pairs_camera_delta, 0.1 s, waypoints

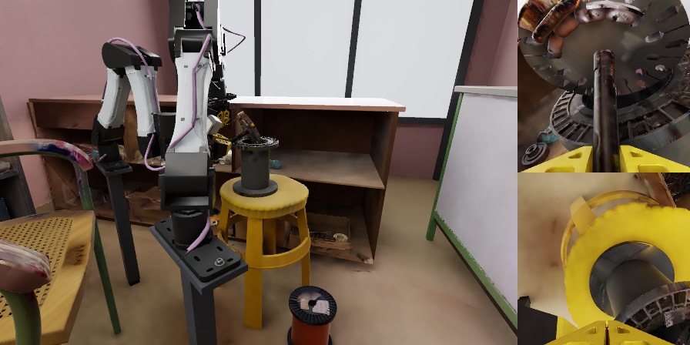R -122 -157 847, 5 88 47, 78 -33 53, 0. L -98 -89 810, 82 -18 54, 53 60 -60, 14. Camera 346, 0 -94 -33

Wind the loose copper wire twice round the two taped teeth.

R: position x=+13 y=+12 z=-13 rotation rx=-4.4 ry=+0.8 rz=-0.6 grip=-1 | L: position x=+0 y=+0 z=+0 rotation rx=-0.6 ry=-0.2 rz=-0.6 grip=-14
